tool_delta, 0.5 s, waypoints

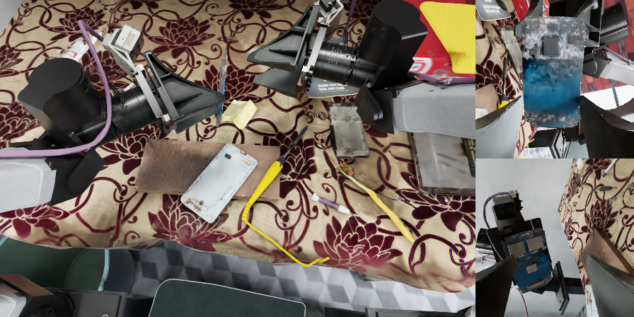R 26 366 344, -93 5 37, 15 95 26, 76. L -52 362 270, 86 6 51, 26 -91 -33, 58. Camera 558, -3 90 43, 100 3 0

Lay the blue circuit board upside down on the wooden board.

R497471513511516509511 L513505508487511480459
